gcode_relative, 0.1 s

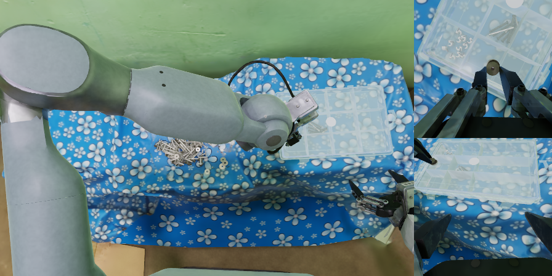R 294 -329 105, 78 22 -59, 26 -97 -3, 101. L 419 -150 102, 28 -33 -90, -86 -50 -8, 18. Camera 140 2 873, 31 9 -95, 2 -100 -9

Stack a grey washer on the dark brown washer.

T2 G91 G1 X0.8 Y-0.6 Z0.1 A0.0 B0.0 C0.0 S13.8
